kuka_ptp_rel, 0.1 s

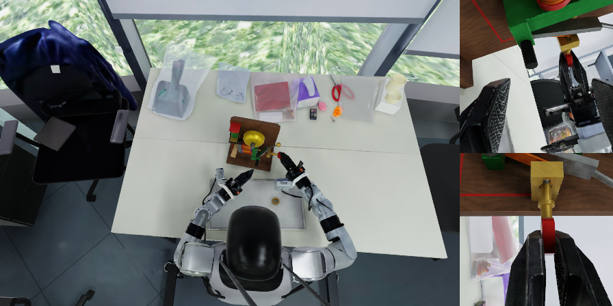R joints -23 -49 20 -6 -41 -12 -1, 363 -114 155, 82 57 0, 0 0 100, 8. L joints -12 20 -14 -11 -91 24 -6, 307 0 121, 70 -71 9, -28 -16 95, 58. Camera -33 51 1038, 41 2 -91, 4 -100 -1

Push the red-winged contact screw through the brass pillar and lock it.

R: PTP_REL {A1 -0.14, A2 0.32, A3 0.12, A4 -0.11, A5 -0.17, A6 0.26, A7 0.20}
R: GRIP(0.0)
L: GRIP(59.9)
